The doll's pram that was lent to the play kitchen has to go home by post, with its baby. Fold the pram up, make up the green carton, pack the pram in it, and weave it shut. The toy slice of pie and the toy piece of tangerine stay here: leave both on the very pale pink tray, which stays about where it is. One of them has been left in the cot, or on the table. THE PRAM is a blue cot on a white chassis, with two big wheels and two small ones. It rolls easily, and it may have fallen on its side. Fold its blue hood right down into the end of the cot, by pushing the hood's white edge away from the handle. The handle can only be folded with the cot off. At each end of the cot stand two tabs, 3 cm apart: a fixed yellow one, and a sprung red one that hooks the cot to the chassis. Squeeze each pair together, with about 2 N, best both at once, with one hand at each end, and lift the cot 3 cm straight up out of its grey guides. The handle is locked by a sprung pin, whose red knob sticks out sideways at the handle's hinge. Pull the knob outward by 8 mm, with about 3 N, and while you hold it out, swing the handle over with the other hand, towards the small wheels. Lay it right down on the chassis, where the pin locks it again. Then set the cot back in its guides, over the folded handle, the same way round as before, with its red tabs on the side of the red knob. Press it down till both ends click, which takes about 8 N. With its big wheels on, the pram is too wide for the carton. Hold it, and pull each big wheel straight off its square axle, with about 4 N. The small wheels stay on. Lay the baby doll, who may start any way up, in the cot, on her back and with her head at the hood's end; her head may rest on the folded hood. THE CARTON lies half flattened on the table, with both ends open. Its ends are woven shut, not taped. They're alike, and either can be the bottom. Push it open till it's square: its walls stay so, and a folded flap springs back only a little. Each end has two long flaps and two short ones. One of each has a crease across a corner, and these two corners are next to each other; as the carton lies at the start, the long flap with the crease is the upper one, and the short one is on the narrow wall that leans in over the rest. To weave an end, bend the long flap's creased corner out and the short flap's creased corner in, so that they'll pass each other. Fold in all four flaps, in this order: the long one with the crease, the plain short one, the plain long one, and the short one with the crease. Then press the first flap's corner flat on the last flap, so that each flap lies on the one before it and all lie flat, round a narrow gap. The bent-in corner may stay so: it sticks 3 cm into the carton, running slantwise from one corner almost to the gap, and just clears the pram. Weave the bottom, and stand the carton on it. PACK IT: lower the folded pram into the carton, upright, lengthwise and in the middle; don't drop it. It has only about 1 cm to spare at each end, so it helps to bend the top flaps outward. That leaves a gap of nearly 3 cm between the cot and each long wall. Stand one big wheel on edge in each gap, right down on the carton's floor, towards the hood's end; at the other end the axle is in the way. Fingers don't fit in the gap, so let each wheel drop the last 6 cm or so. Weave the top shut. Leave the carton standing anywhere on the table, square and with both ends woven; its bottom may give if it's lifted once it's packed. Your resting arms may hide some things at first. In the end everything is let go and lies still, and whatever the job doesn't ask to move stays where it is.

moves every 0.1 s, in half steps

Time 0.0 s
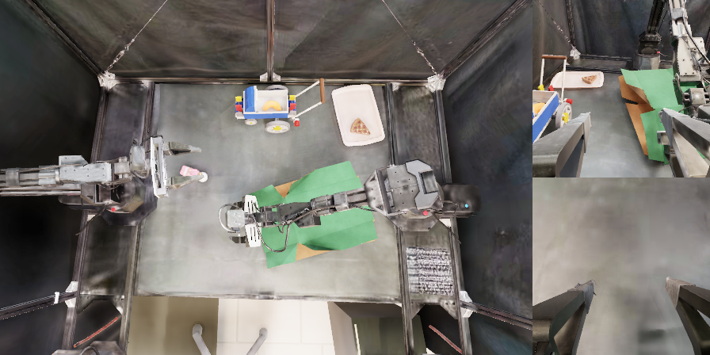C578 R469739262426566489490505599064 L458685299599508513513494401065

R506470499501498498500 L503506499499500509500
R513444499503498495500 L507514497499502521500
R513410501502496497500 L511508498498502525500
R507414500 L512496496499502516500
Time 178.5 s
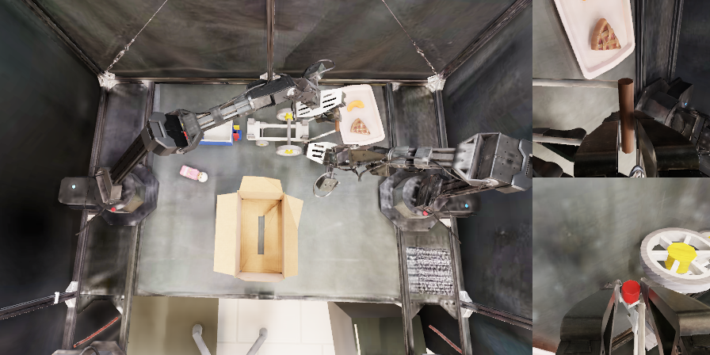C578 R533736325456583535412453502016 L553708337570571496571430497010

R505512503498502496484 L501500498500502500491
R505512503498502496484 L501498498500500500491
R505512503 L500496500500500500491
R507512504 L502500501
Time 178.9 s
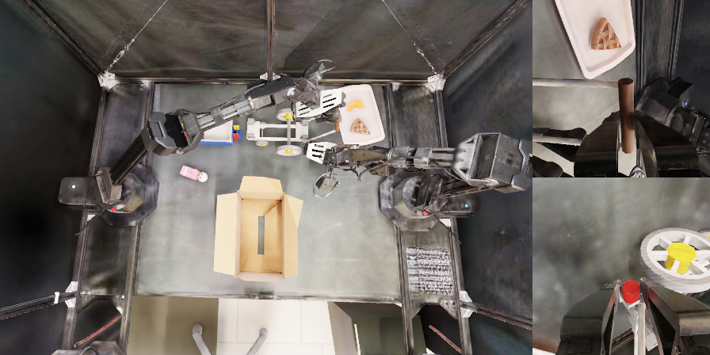C578 R533736325456583534412453502016 L552708337570571495571430497010

R507512504
R507506504501502498490 L501500503
R505500503 L498504506
R508500503 L497504505499500502491
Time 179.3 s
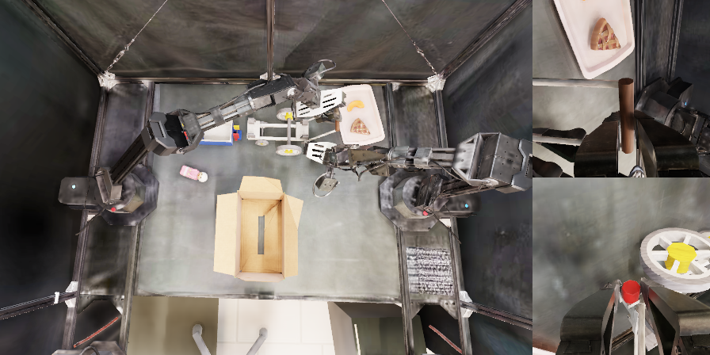C578 R533736325456583535412452503016 L553707337570571495571430497010

R506502502 L498506503
R506502502 L499504502
R505502503 L499504502
R507502504 L499504502
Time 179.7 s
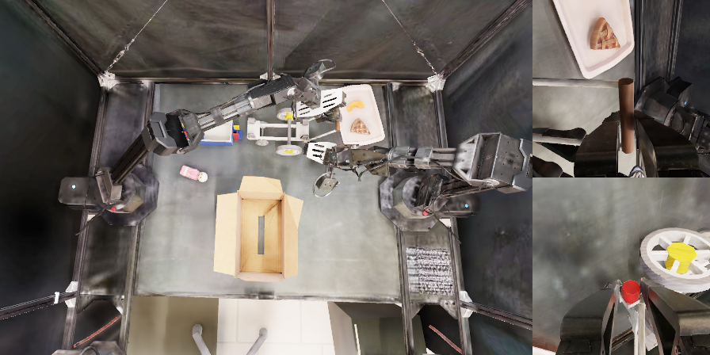C578 R533736325456583534412452503016 L553707337570571495571430497010

R505504503 L498506503
R505504503 L498506503
R505504503 L498506503
R505504503 L498506503
R505504503 L498506503
R505504503 L498506503
R505504503 L498504503
R505502503 L499506502
R505504503 L498506503
R505504503 L498506503
R505504503 L498506503
R505504503 L498506503
R505504503 L498506503
R506504502 L498506503
R506504502 L498506503
R504504500 L498506503
R505504503 L498506503
R506504502 L498506503
R505502503 L498504503
R504504500 L499506502
R504504500 L499504502
R505504496 L501506510500500500491
R503502488 L504508517500500496491
R505504482 L504510524500498493491
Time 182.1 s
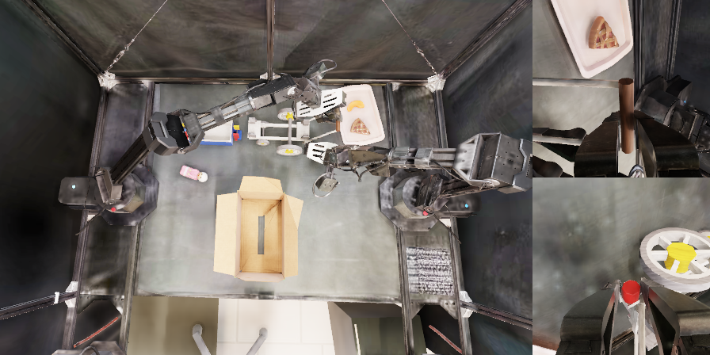C578 R533736325457583535412453504016 L553707336571570494570429496010

R503502476 L503510533500498493491
R501504469 L500510540500496493491
R498502466 L499510549501494491491
R498504463501492498490 L499512557501494491491
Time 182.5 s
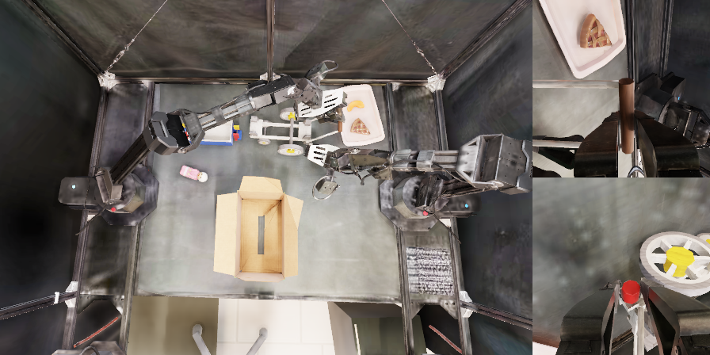C578 R534736323458583536412452507016 L555707336574567492567426496010

R496504462501492498490 L496512562501494491491
R494504468501492498490 L486508562502492494491
R492506471501490498490 L476502563503490499491
R491504473501488498490 L467496567503490502491
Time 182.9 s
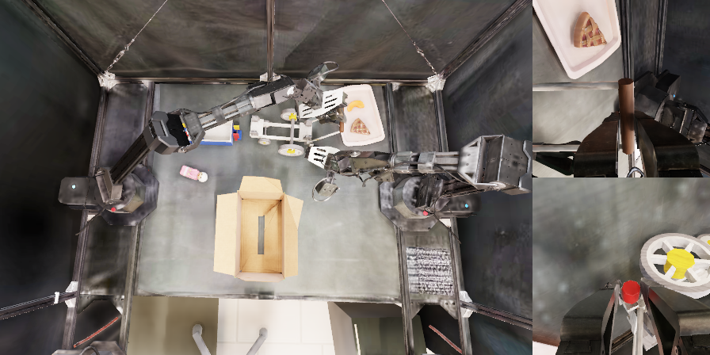C578 R534736322458583537413452508016 L556708336576564490564424496010

R493506474501488498490 L461490565505490503491
R495504475501490498490 L451486566506490506491
R495506478501492498490 L441484567505492508490
R499506483499494497490 L437480569506490509490
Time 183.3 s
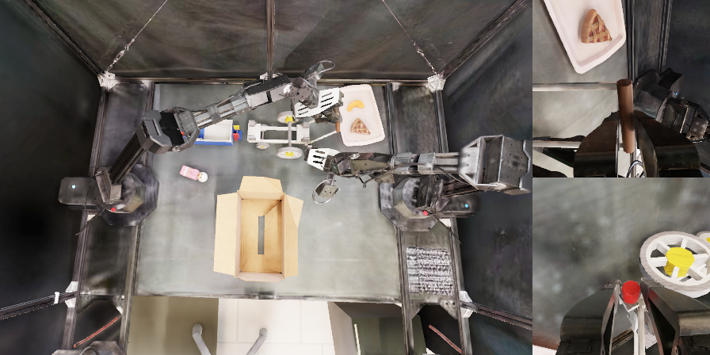C578 R533735320456582536413452504016 L552706335574567490567425497010

R502508485 L438480572507490507490
R502508485 L441484569507492507490
R501508487 L453492570508492505490
R501510487 L456490569508492505490
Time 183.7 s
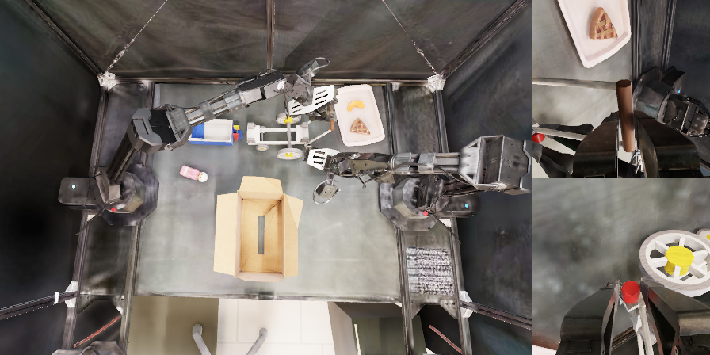C578 R533735320456582536412452504016 L548704336572568489568427497010

R502510485 L456492569508492505490
R502510485 L453492570510492506490
R501508487 L453492570508490505490
R501508487 L453494570508490505490
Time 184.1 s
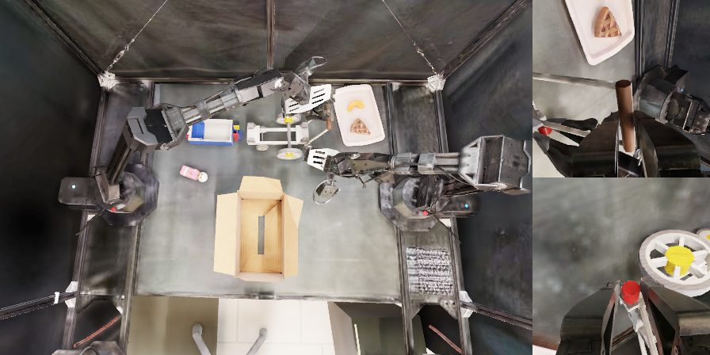C578 R533735320456582536412452504016 L545703336571570490570429497011

R501510487 L458492570508492505490
R501508487 L463496569508492505490
R501508487 L467498569510490504490
R501508487 L470500569508490503490
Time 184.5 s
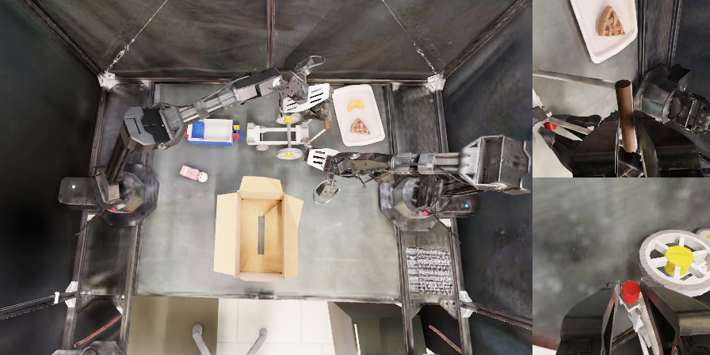C578 R533735320456582536412452504016 L543702336570571489571430497011

R501508487 L472498570508490503490
R501510487 L471498572508490503490
R501510487 L472498570508490503490
R501508487 L472498570508490503490
R501508487 L472498570509490501490
R504508490 L449502550508490503490
R504508493 L426508531507490504490
R506508494 L426508524507492504490
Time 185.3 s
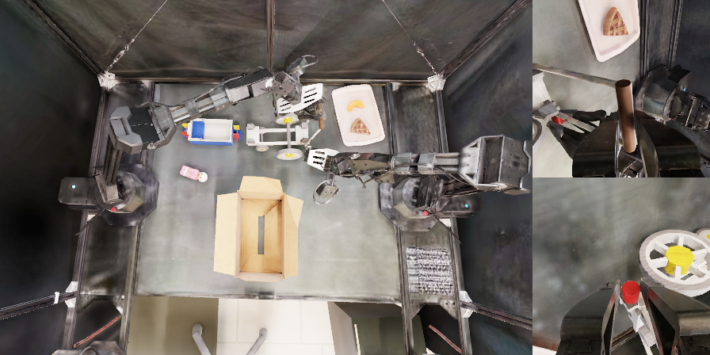C578 R533735320456582536412452503016 L538701336570571492571429497011

R513512499 L421518512504494505505
R514512500 L416526501504496505500
R514510500 L430526502503498507500
R512508500 L431534508501496506509
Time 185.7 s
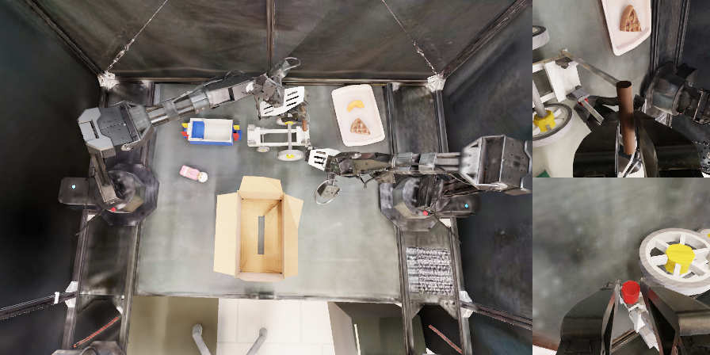C578 R534736320456583535412452503016 L527702334570571494571430497011

R511506505 L423544510501498506500
R508506505 L431540515
R508506505 L433542512500496504514
R508506505 L432544509
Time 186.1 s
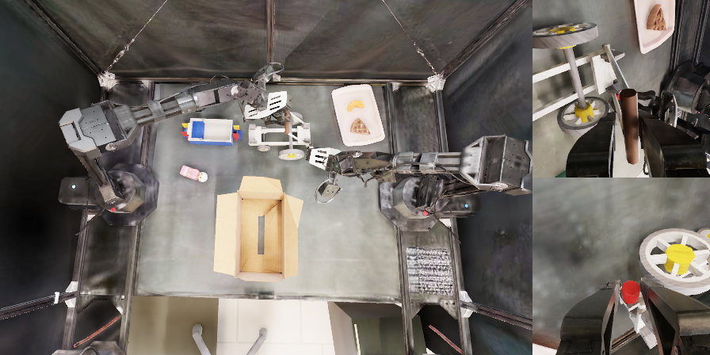C578 R534736321456583535412452503016 L515710335567574494574433497020

R510506506 L445530508498496499495
R510508506 L448532507499496497488
R510506506 L446540506499496497493
R510508506 L456534505
